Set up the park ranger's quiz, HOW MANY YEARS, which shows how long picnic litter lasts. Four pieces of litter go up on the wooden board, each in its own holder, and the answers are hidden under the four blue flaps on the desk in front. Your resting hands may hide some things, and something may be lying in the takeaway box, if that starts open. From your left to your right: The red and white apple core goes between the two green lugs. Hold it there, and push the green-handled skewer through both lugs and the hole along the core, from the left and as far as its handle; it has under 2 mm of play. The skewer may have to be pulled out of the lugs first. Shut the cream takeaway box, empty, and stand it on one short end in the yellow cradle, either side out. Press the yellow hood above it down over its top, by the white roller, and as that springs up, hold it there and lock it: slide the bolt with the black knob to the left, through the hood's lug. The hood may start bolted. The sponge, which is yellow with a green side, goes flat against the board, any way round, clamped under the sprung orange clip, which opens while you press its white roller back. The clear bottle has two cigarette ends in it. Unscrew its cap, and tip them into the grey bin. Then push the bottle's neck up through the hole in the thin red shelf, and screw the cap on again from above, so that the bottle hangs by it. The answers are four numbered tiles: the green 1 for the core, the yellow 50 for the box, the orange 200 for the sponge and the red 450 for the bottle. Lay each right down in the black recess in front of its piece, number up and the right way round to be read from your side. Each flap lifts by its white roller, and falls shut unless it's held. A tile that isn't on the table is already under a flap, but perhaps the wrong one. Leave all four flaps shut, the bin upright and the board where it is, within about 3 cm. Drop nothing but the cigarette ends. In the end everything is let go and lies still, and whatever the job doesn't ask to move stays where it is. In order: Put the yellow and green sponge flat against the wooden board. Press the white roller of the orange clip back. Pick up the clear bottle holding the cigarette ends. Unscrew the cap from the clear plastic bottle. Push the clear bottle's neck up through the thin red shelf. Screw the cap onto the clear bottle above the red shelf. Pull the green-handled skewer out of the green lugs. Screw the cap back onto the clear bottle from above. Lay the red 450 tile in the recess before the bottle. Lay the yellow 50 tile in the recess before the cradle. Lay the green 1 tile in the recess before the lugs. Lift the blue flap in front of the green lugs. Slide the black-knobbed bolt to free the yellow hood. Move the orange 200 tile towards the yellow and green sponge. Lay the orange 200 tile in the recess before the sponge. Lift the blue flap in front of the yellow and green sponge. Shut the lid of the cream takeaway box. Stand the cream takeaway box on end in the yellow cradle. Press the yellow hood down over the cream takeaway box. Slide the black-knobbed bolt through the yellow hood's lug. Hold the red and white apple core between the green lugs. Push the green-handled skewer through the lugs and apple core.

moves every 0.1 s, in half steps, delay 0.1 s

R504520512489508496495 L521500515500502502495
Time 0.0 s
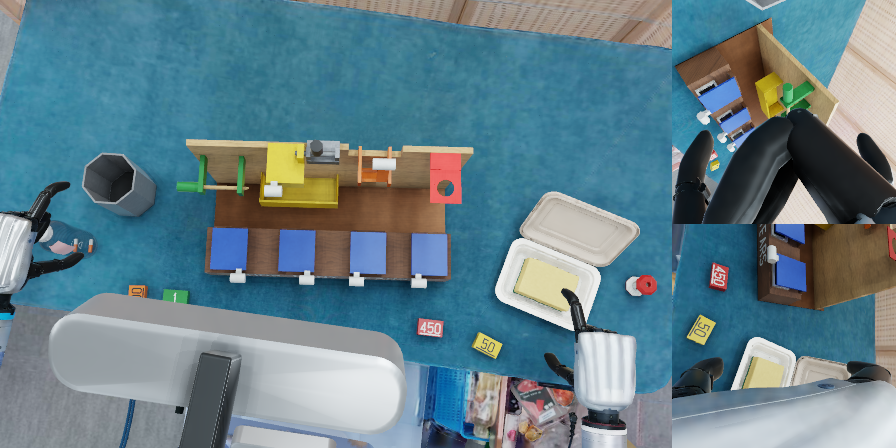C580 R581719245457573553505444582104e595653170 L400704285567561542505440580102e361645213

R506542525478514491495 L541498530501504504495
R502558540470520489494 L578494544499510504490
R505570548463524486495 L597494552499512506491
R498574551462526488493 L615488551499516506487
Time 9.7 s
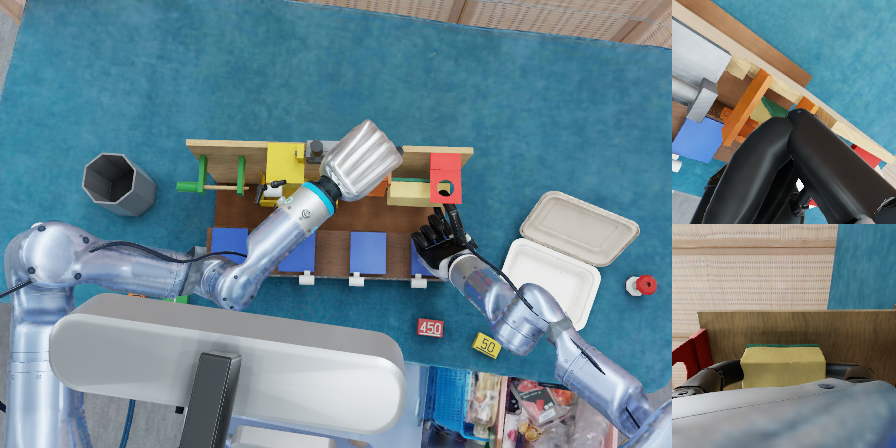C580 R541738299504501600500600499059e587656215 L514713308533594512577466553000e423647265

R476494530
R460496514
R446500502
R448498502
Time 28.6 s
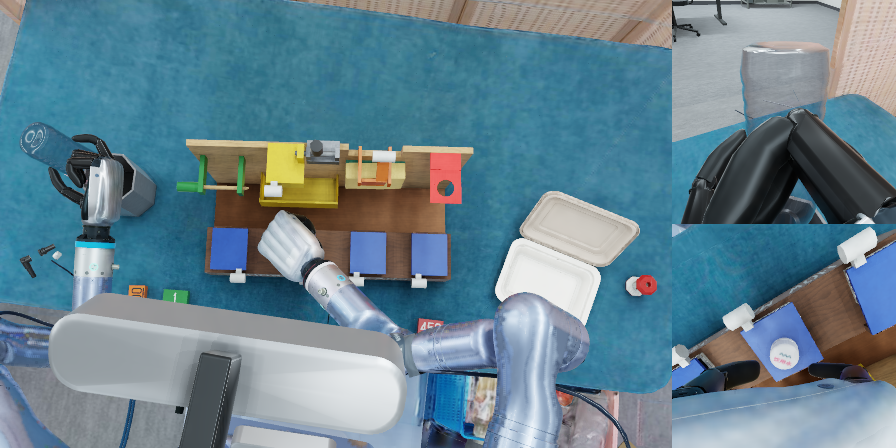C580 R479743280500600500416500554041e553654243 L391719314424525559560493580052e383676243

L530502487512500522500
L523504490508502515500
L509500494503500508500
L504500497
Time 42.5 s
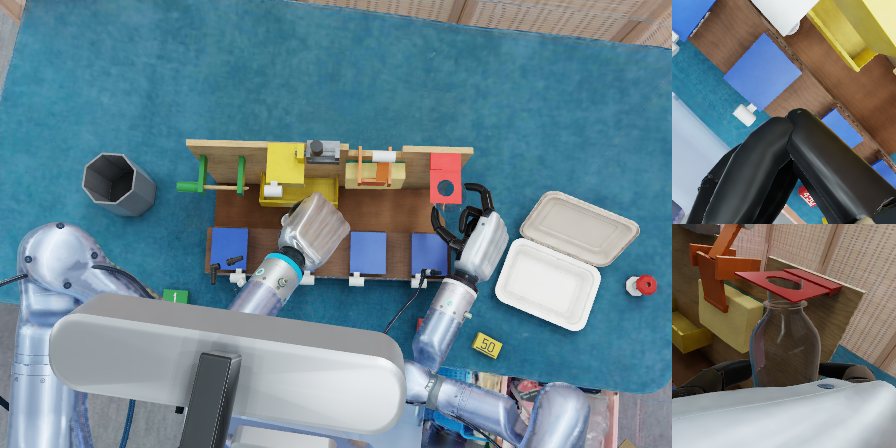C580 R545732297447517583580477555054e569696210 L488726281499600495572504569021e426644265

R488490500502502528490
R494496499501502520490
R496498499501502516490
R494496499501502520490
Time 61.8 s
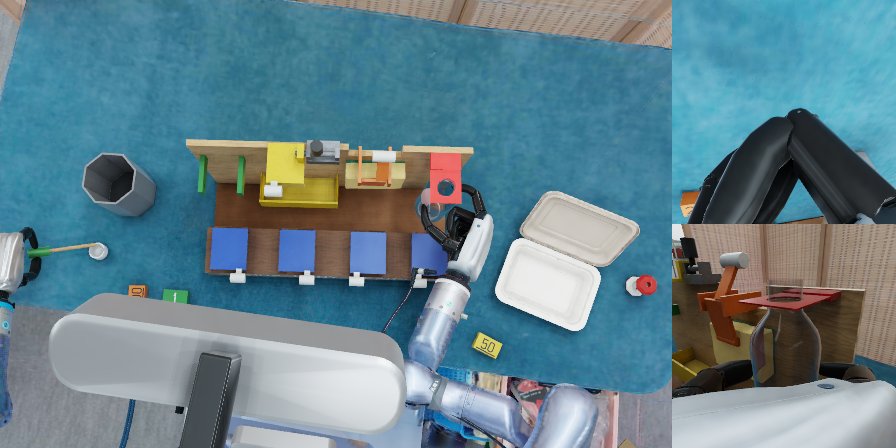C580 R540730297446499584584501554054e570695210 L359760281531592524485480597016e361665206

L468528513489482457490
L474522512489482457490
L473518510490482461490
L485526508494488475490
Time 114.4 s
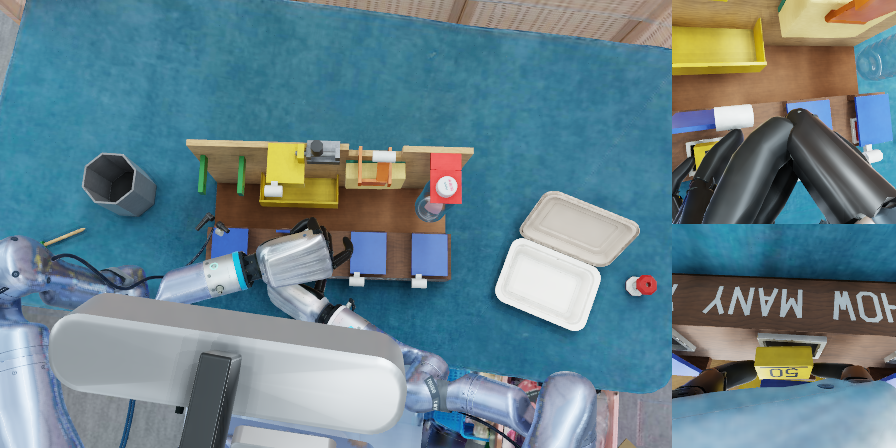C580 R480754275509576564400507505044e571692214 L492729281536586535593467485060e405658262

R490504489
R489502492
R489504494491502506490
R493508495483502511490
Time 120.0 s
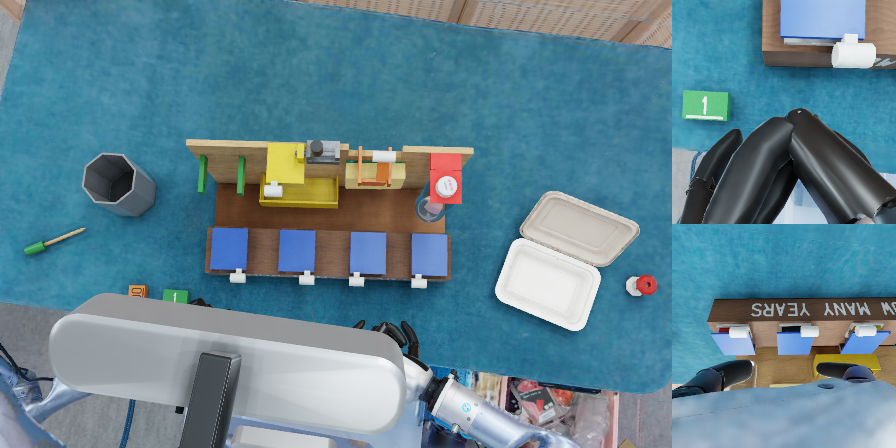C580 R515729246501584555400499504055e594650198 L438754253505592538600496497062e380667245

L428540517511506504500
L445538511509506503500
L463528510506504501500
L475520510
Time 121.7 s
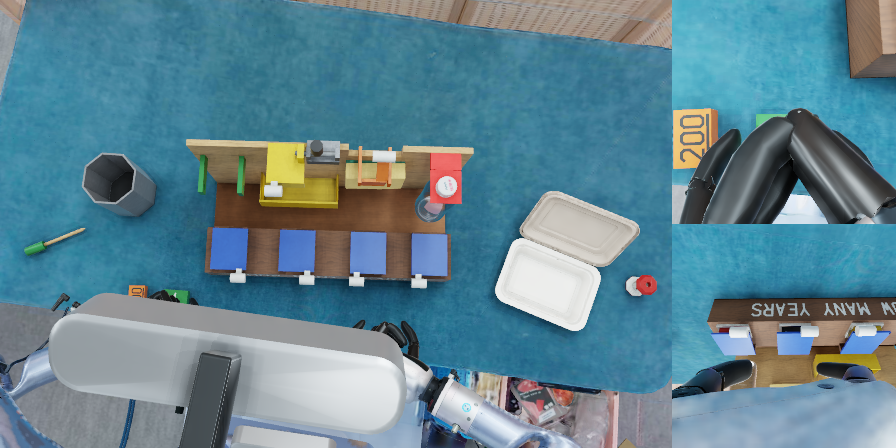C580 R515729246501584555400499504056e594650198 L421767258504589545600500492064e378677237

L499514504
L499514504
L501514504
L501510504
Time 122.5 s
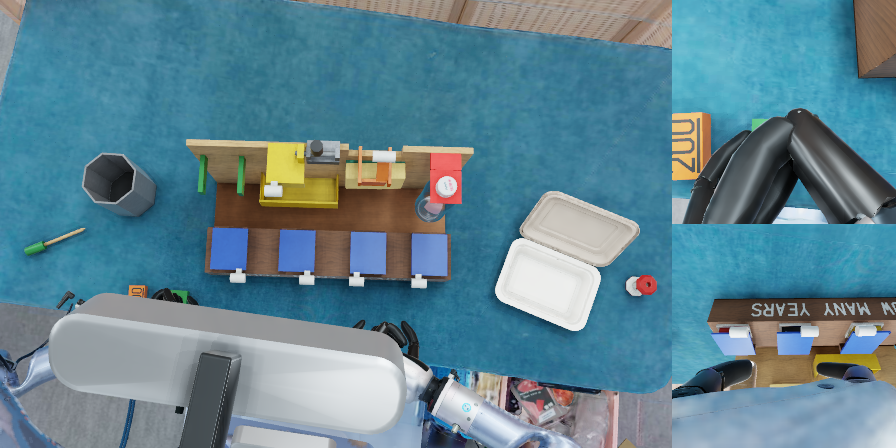C580 R515729246501584555400499504056e594651198 L420771260504589545600500492045e379681236

L500500500500500500489
L500500500500500500489
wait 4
R476508504498500502500 L500478500
R453516507495498507500 L500456500
R417528513494494511500 L485450519502498502490
R396538520494492513500 L468452531502496502490
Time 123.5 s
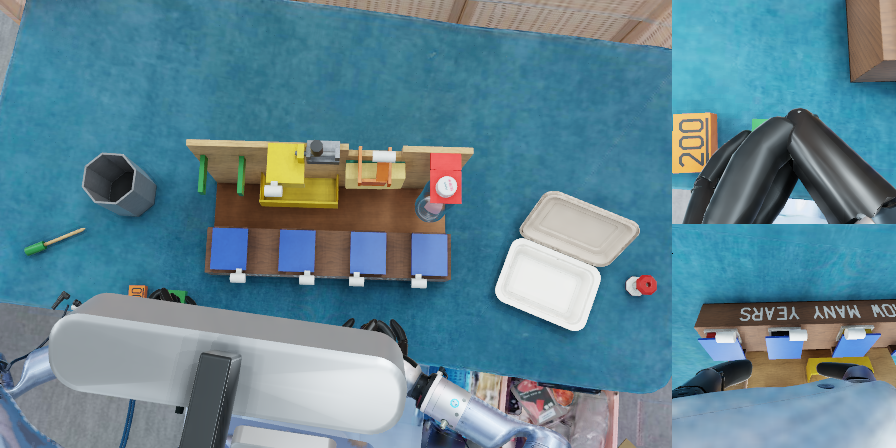C580 R509731247499585553400496504056e593657200 L420766260503589545600500493045e378676238

R382542521493492517505 L474452539500496502490
R378542523493492517505 L488454538500496500490
R378542523492492515500 L494462529
R378542523492492515500 L497470521
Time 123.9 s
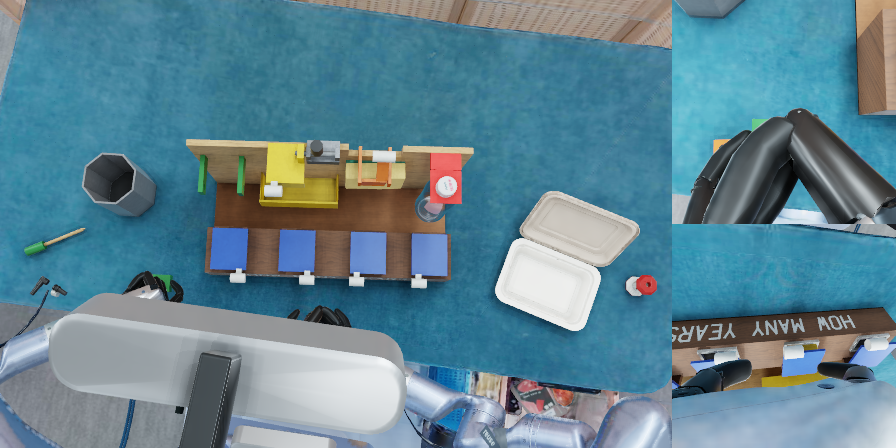C580 R486740252487587548401485499057e584676209 L416757266502589545600500496045e376667241

R378542521492492515500 L500484510
R378542523492492515500 L501494504
R388538522494494515500
R400534520496494513500
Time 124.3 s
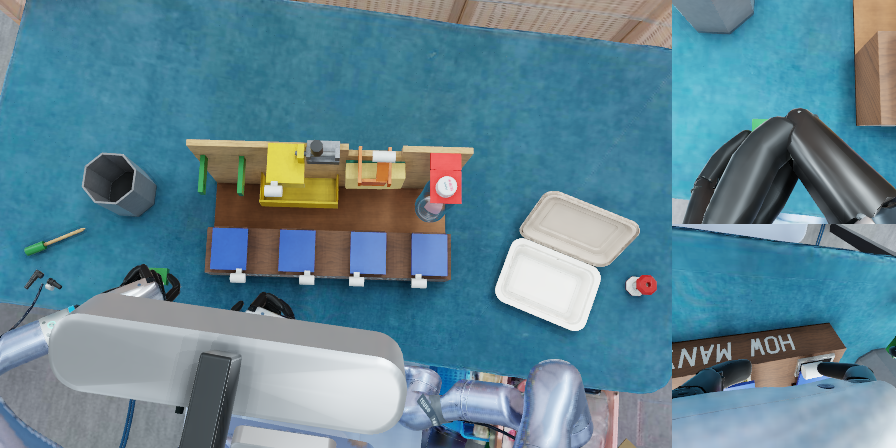C580 R462749256474588541404474496057e567691219 L416754268502589546600500496045e376664242

R420528517495494509505
R436520518499496506505
R464510530
R484502541
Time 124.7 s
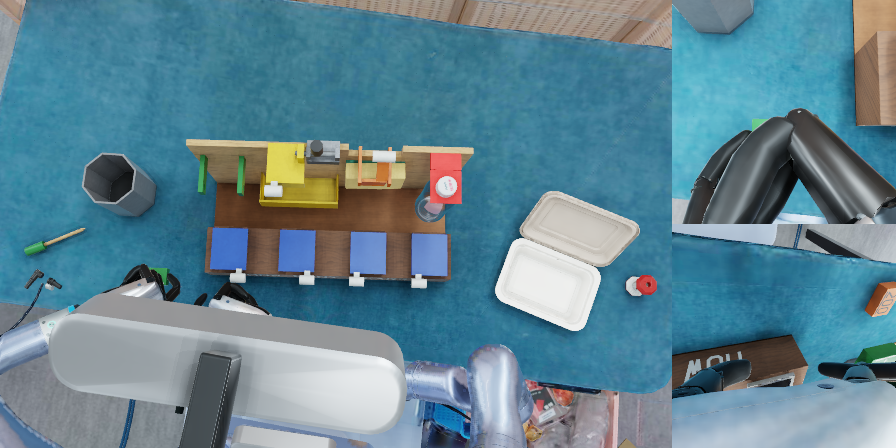C580 R447754260468587537406467494058e552696224 L416754268502589546600500496045e377664242

R495478533
R497458517
R498446510
R498440512e520464523
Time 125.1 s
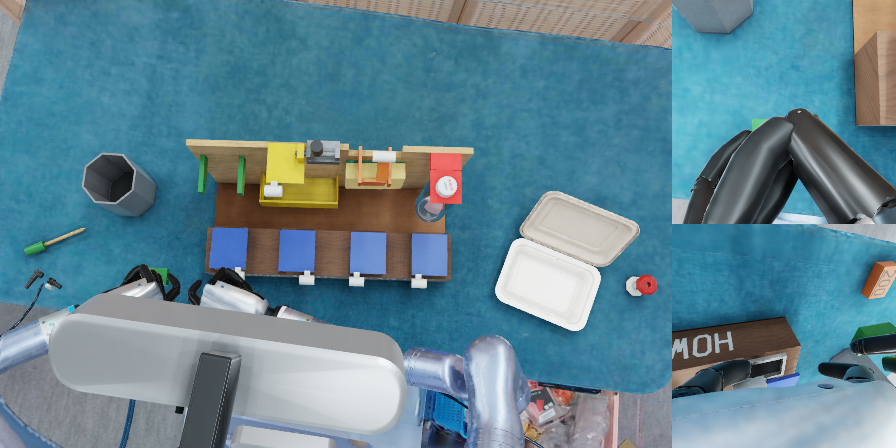C580 R446749266468587538406468494058e551693228 L416754268502589546600500496045e377664243

R497440519e514460526
R497444523
R499448533
R498452539
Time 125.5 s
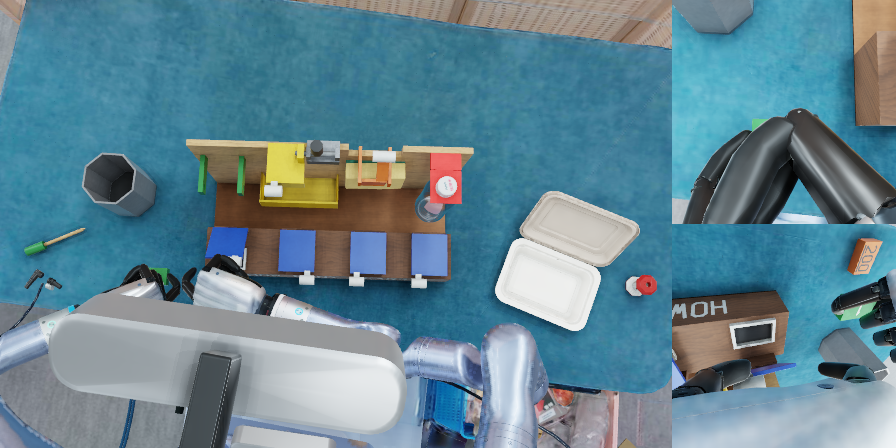C580 R446738270468587537406467494058e554686232 L416754268502589546600500496045e377664243

R499460547
R500466551
R501476546
R500482536
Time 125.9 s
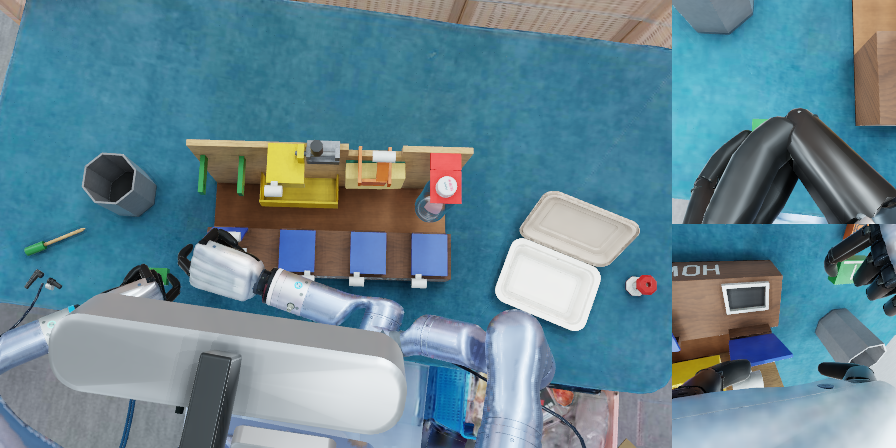C580 R446731279467587537406467494058e554678237 L416754268502589546600500496045e377664243

R501492518
R499498506
hold
hold
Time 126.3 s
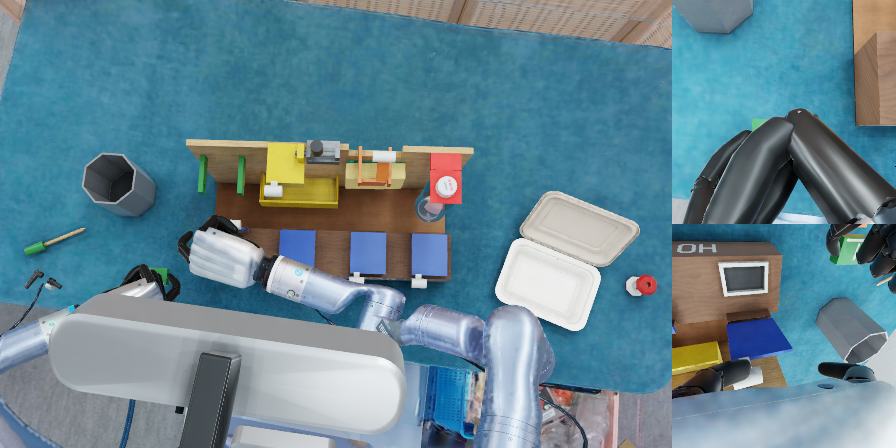C580 R447729283468587538406467494058e552676238 L416754268502589546600500496045e377664243

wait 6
L523498506502500502490
L549498515505500503490
L579496526507500505490
L594496530509500507490
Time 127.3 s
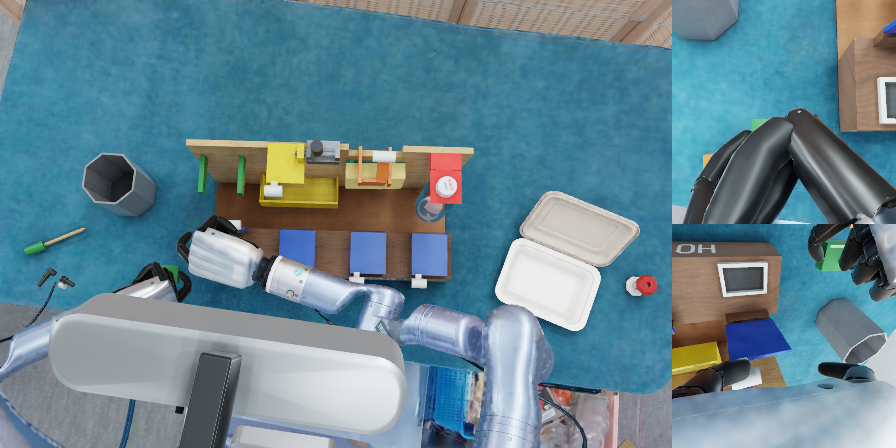C580 R446729283468587538406467494058e552676238 L423753270500588548600502496045e379663245

L591496528509500505490
L581500524507498505490
L561500517505498503490
L546500511502500502490
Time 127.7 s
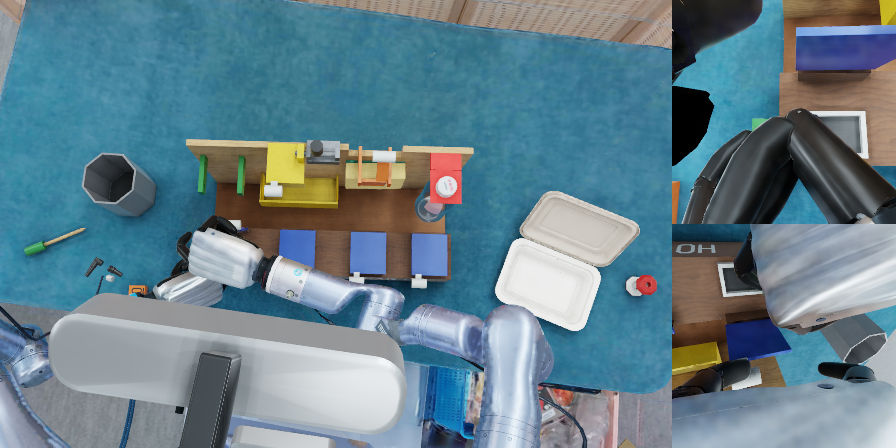C580 R446729283468587538406467494058e552676238 L440752276497584554600506497045e385662251

L531506507
L529508504
L520514499
L514518498
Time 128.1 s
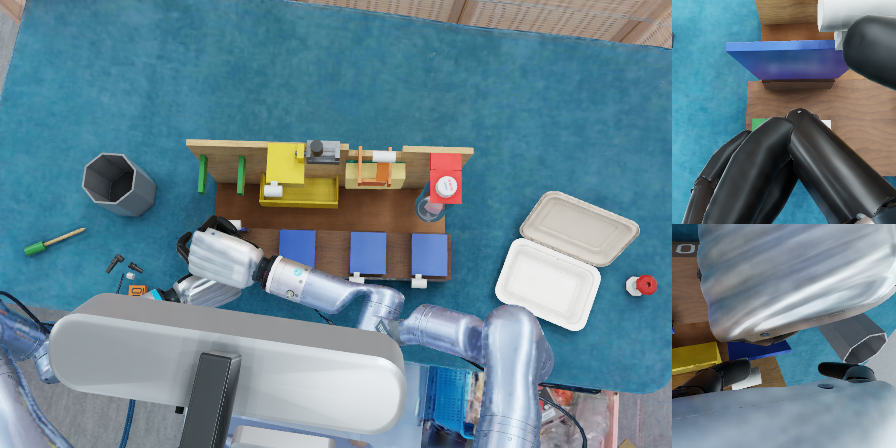C580 R446729283468587538406467494058e552676238 L447753277496584554600507497045e388663253

L507514495
L504508489
L506506489
L509504493
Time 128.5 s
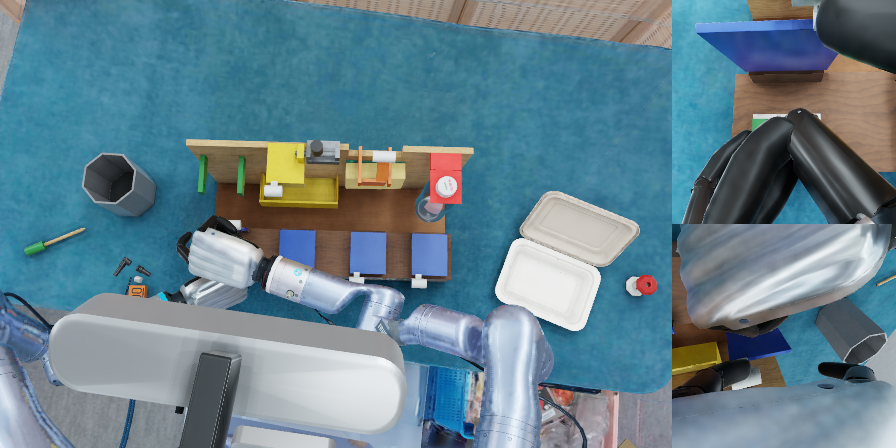C580 R446729283468587538406467494059e552676238 L449755276496584555600507496045e389666253

L508506497491498497490
L504510499483498493490
L496510503483502493490
L493510505487506494490
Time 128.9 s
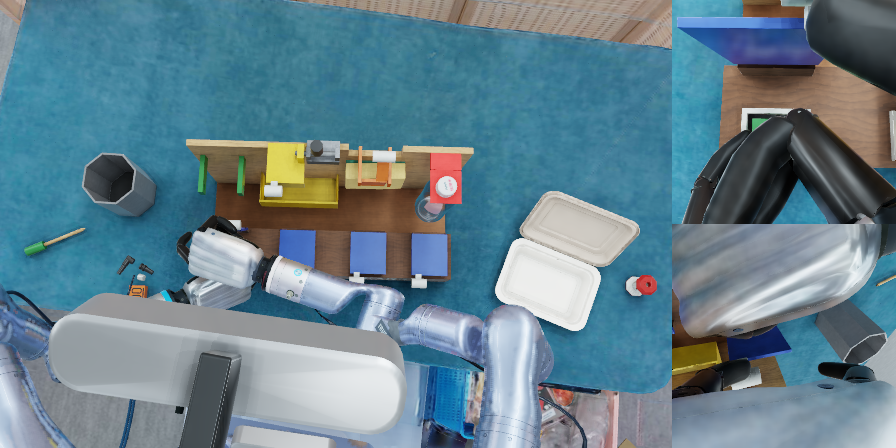C580 R446729283468587538406467494059e552676238 L450755275500588547600501497045e389665253

L493508505494508499490
L492508503498510502490
L490508504501500504490
L490508504501492504490
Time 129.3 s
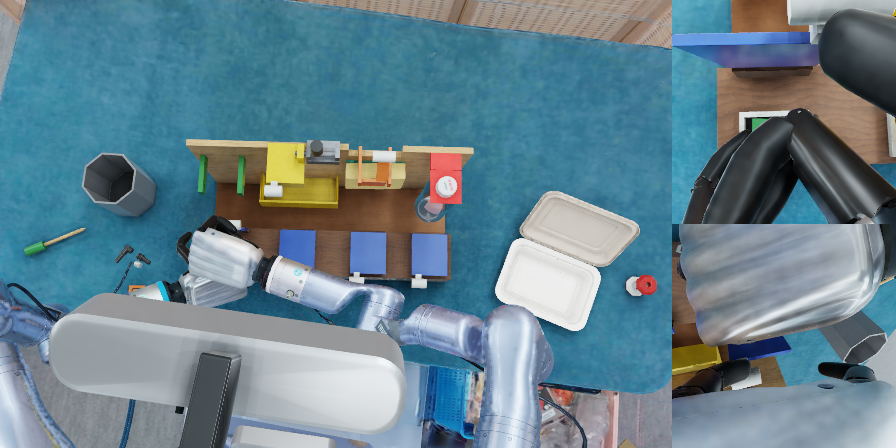C580 R446729283468587538406467494059e552676238 L450755276505590543600498492045e390664254

L492510501498492502490
L494510499
L494508499
L494508499
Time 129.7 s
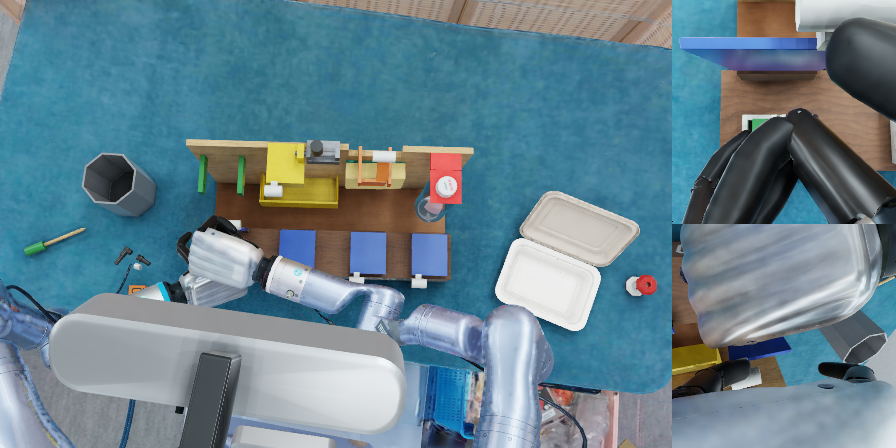C580 R446729283468587538406467494059e552676238 L450755277504589544600498495045e390664254

L494508499
L494508499
L494508499
L494508499
L494498499507500507490
L494486499514498512490
L488486502514498510490
L485490506513498508490
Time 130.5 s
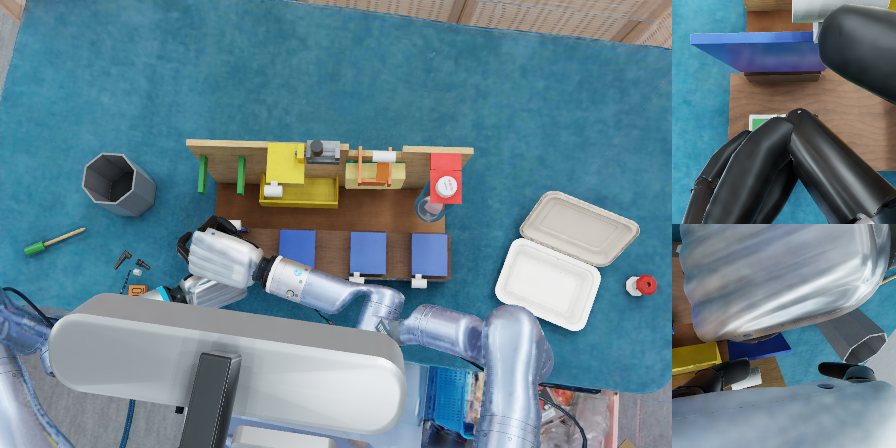C580 R446729283468587538406467494059e552676238 L449754276498586550600505495045e389664254

L491504506509498505490
L502512500
L507510491
L506504485
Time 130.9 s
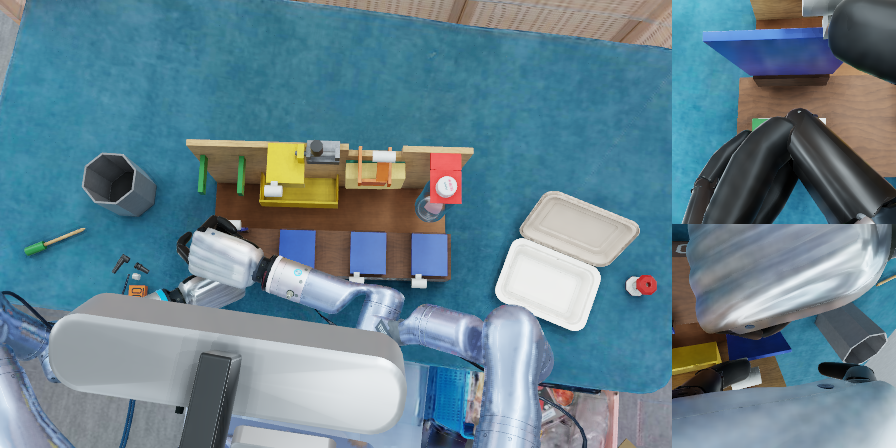C580 R446729283468587538406467494059e552676238 L448755277495584554600508496045e388665253

L512500488
L517500491
L515504494489500494490
L508508497480500489490
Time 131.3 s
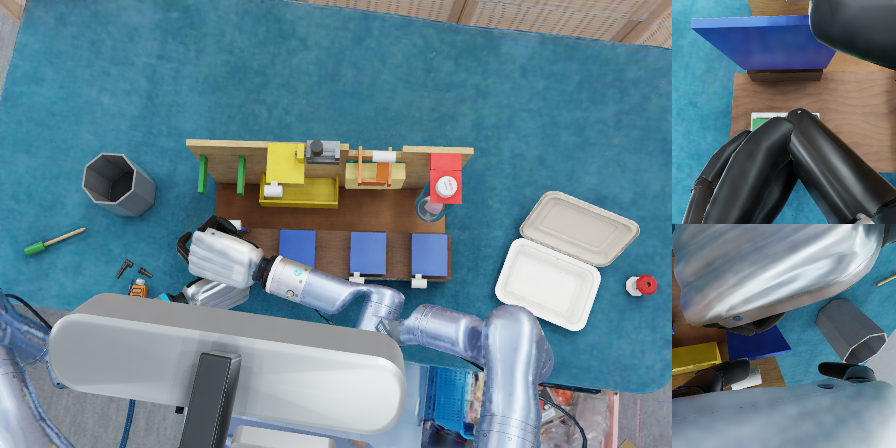C580 R446729283468587538406467494059e552676238 L449755276495584553600507498045e388666253

L506508497484506490490
L506506497487510492490
L504502497493510495490
L504500497500512500490
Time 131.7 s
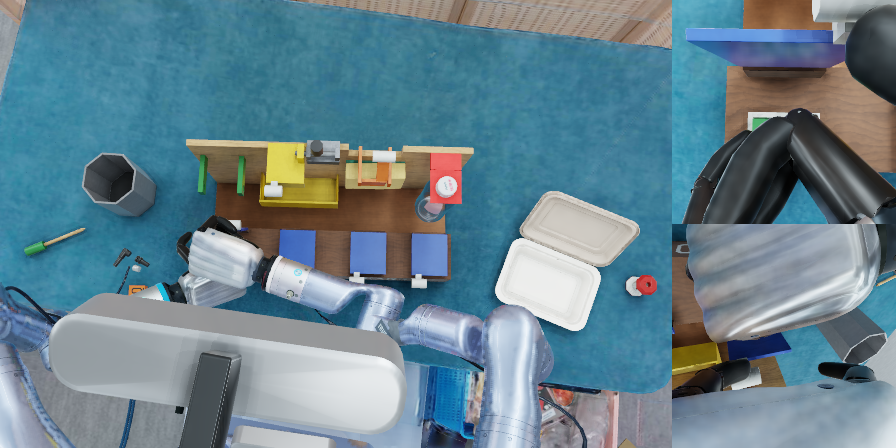C580 R446729283468587538406467494059e552676238 L449757276502590544600500496045e390665254

L504500497500504500490
L502500500500494500490
hold
hold
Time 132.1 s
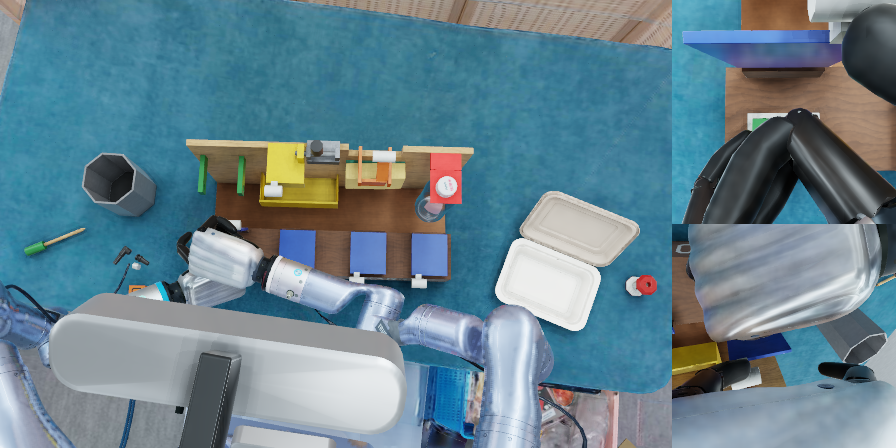C580 R446729283468587538406467494059e552676238 L449757276502590544600500495045e390664254

hold
hold
L502500500500500500514
L502500500500500500507
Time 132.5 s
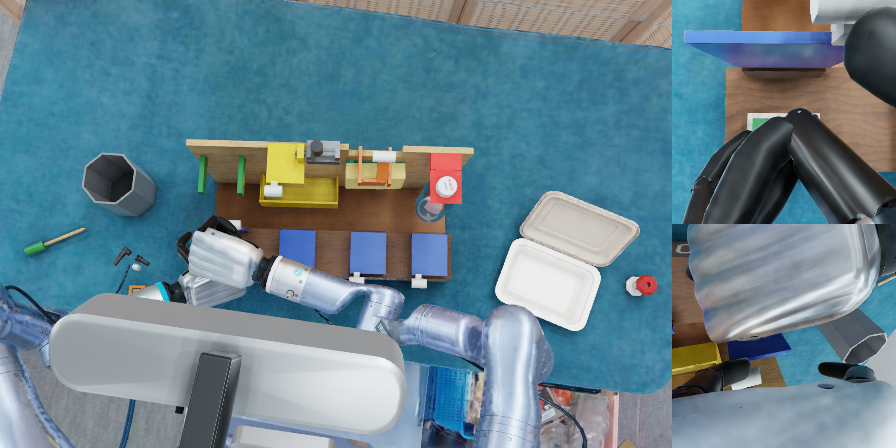C580 R446729283468587538406467494059e552676238 L449757277502590543600500496045e390664254

L502500498500502500516
L502498498500502500517
L500486486500500500510
L498474472
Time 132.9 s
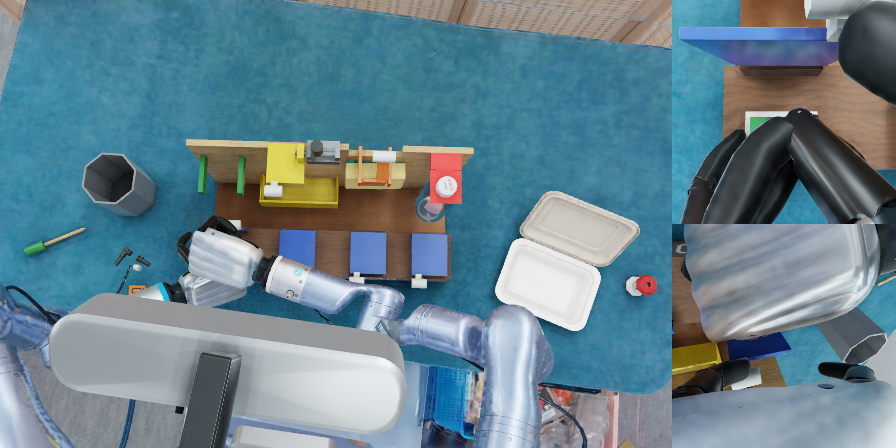C580 R446729283468587538406467494059e552676238 L449756276502590543600500496056e389664254

L471474468
L443480472
L414490481
L399496486
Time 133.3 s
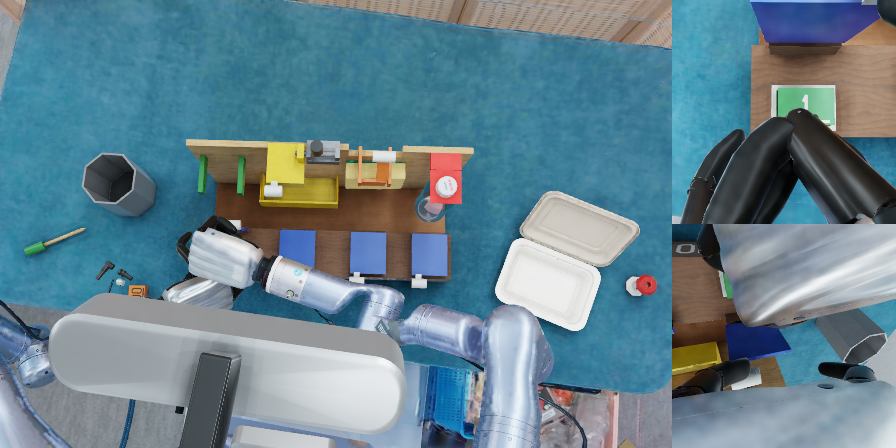C580 R446729283468587538406467494059e552676238 L442752270502590543600500496057e385661251

R501500496 L391498487
R501502492 L392498485
R500512472 L404500485500494498500
R499522454 L417502485499488496500
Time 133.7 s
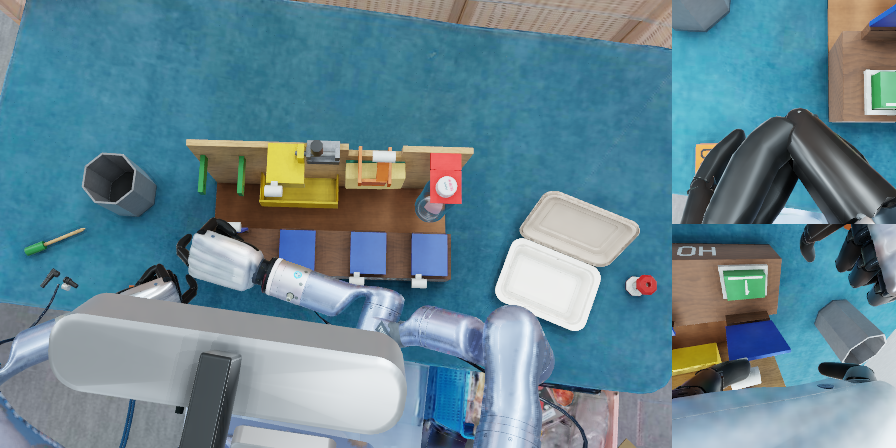C580 R446729281468586539406468493059e553677238 L421752267502590543600500497057e377661244

R498534446 L443506485495476495500
R498540448 L464508487491464491500
R499546456 L480510491488452490500
R500550460 L487512492488448488500
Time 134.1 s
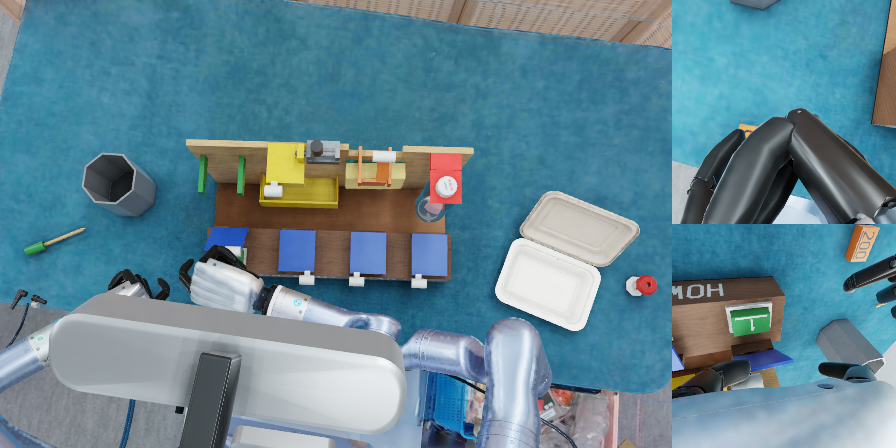C580 R446736271468587538406468493059e554684233 L410753265497592539598495518057e372664237

R502556473 L491514491488448488505
R501560480 L489514492488448490505
R501558484 L489516492486446488505
R501554482 L487516492486446488500
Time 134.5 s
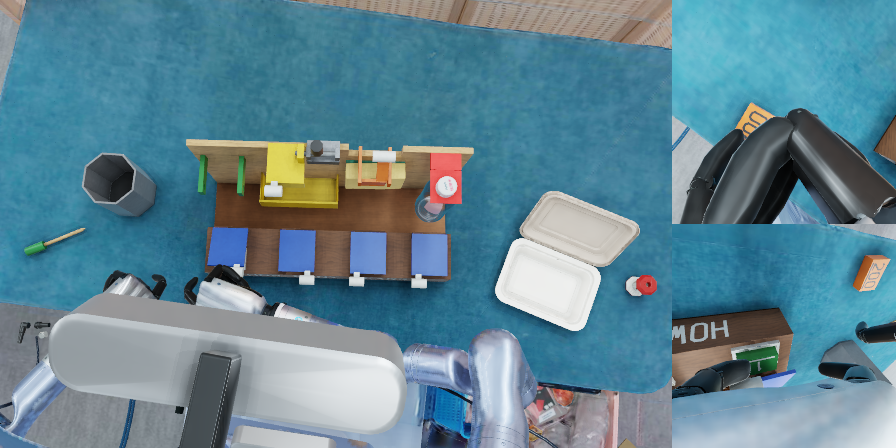C580 R446747266467587538406467493059e551691229 L408756264492595529584491553059e369668231

R507534469500500502500 L489514492488446488500e490522461
R513518455498498500500 L489514492488448488500e492526461
R551508453498494498500e542486495 L489514492486448488505
R589502458497490496500 L489514492486446488505
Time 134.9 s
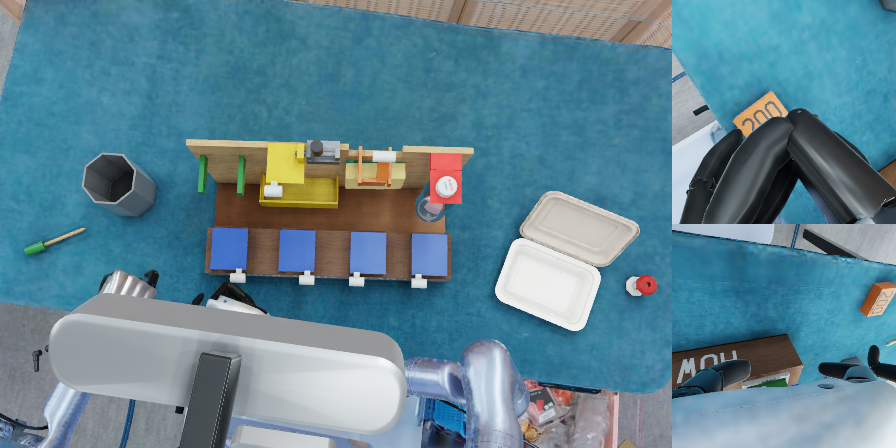C580 R448753258466587537406467492059e552694226 L406759262492598517557491581061e368673224

R618494463495494497500 L491512493488446488505
R621482461492496499500 L489514494488448488500
R599450497488504504500 L491512493490454489500
R575422537491512507500 L491510493491458491500
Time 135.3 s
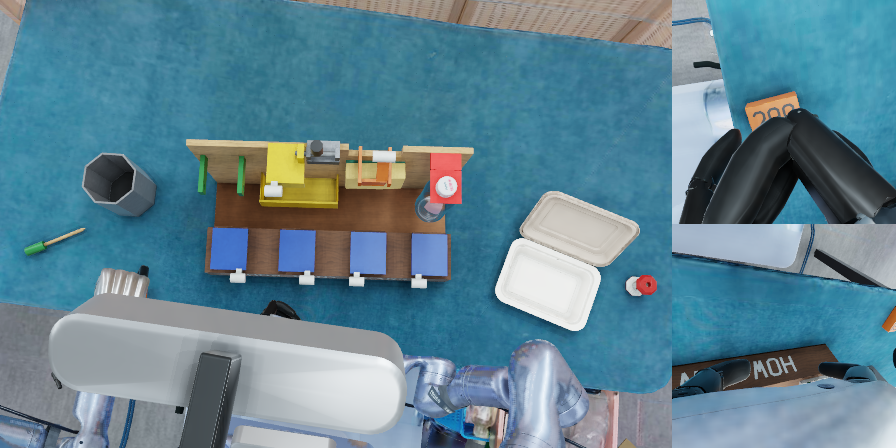C580 R470751251466589531406467490059e566684226 L404762261496600505524496597063e370680219

R541404570492514511496 L493506495493468493500
R519402584492512511500 L493504497495478495500
R517398593490510512500 L496502499498488498500
R524402589488508512500
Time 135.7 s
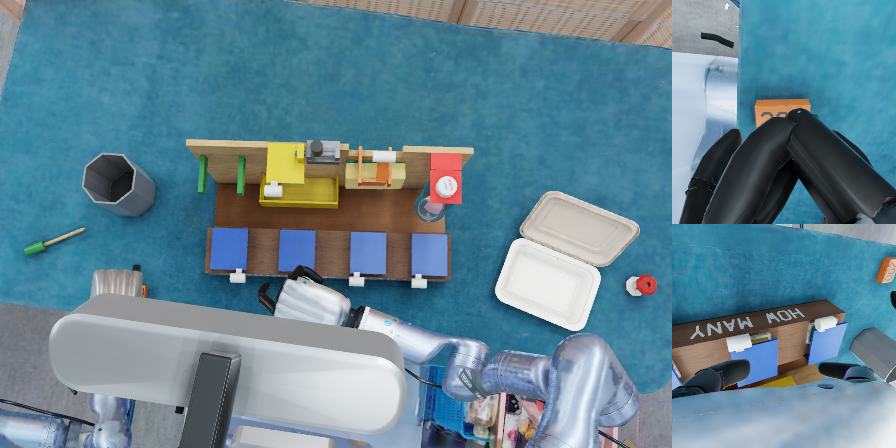C580 R478733265461589526408460502059e573669228 L403763260500600500504500600063e372684218

R519402594492510513500
R507404598496514513500
R512408599492516511500
R519414598485514508500
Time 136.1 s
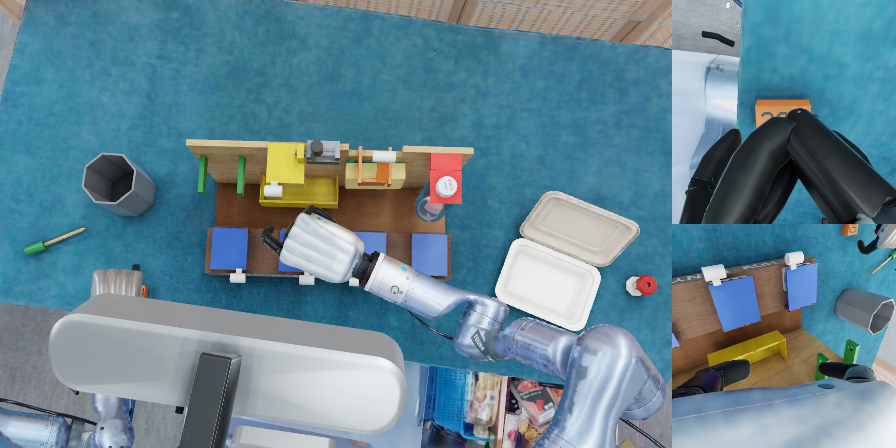C580 R481713283454586521414451513059e572654232 L403763260500600500503500600063e372685217

R537432595486514502494
R548450590490516500494
R546468576494516501500
R538476561498516500500
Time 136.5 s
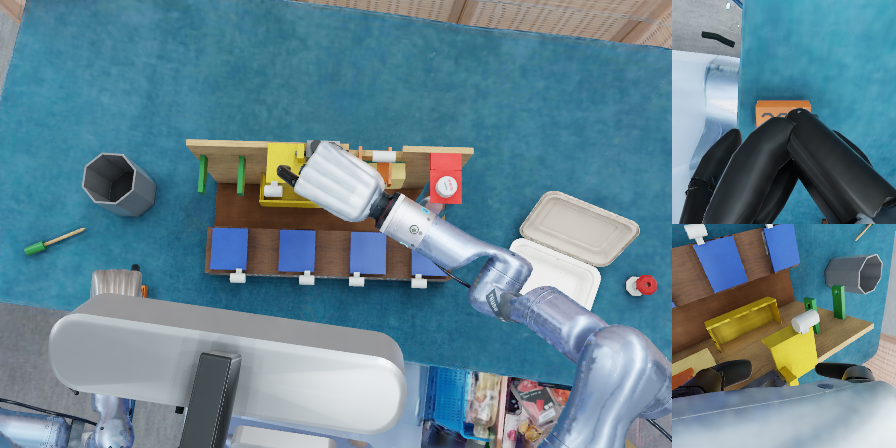C580 R488701301453587516418450528054e570644233 L403763260500600500503500600063e372685217

R522502535500510500500
R509522517
R507532503
R514526502
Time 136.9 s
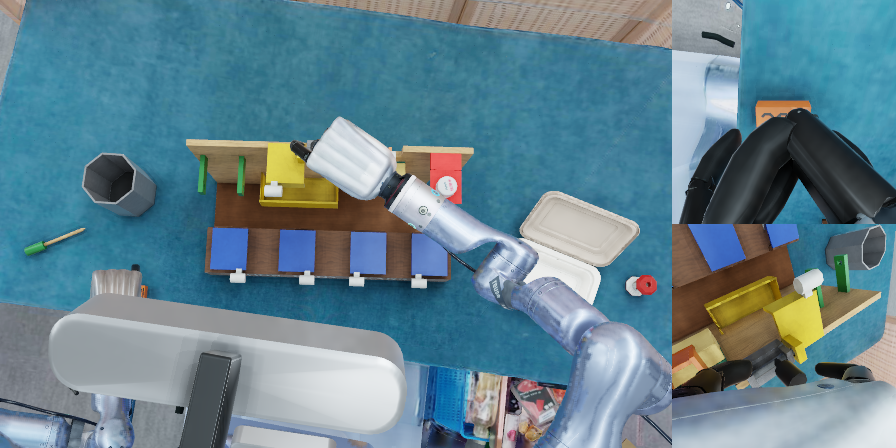C580 R491702308454587519420450532054e570645234 L403763260500600500503500600063e372685217

R520512501
R524504500
R526500500
R531500501
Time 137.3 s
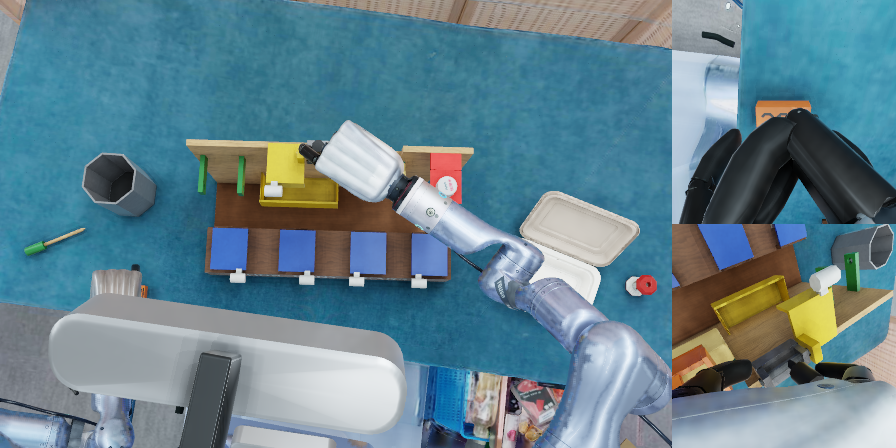C580 R495704308453587518420450532054e570647234 L403763260500600500503500600063e372685217

R520500501
R510500502
R504500501
R504500501
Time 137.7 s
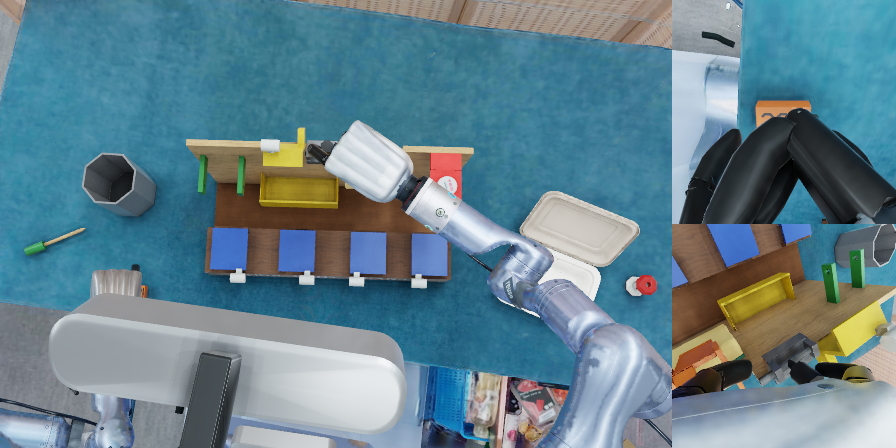C580 R497705308454587519420450532054e571647233 L403763260500600500503500600063e372685217

R504500501
R504500501
R504500501
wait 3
L500512500
L500522500
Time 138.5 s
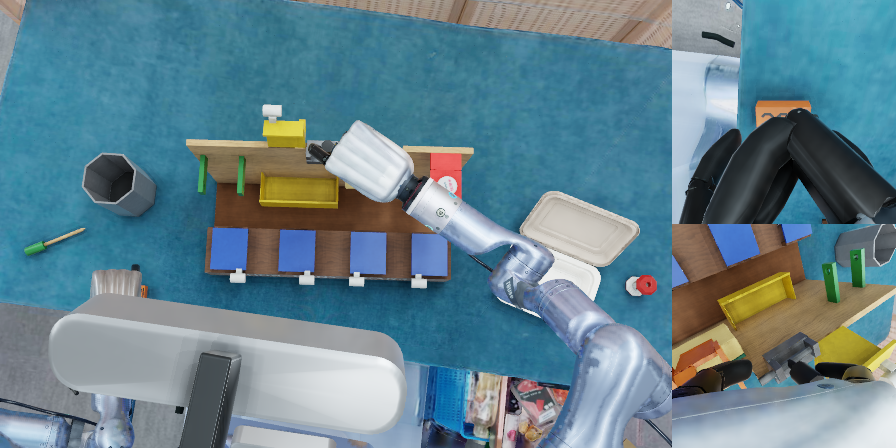C580 R497705308454587519420450532054e571647233 L402763260499600500503500600063e372685217

L502526498
L502522498
L502518498
L504516499
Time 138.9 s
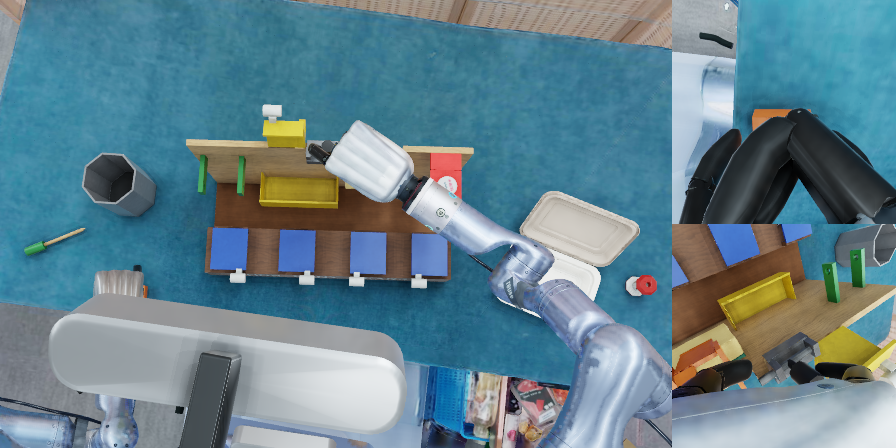C580 R497705308454587519420450532054e571647233 L402767260499600500502500600063e373687217

L504516499
L502518500
L502514498
L502506498500500498462
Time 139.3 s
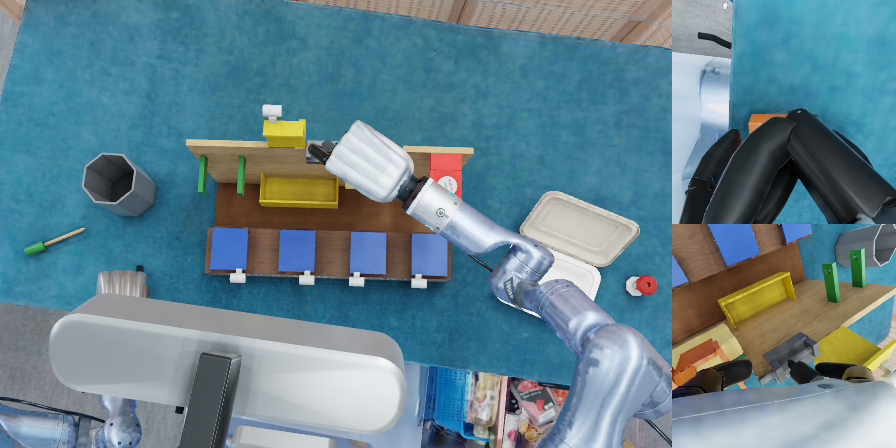C580 R497705308454587519420450532054e571647233 L402770261499600500502500600063e374688217

L504504497500500498462
L502502500500502500488
L502502500500502500489
L500502500500500500489
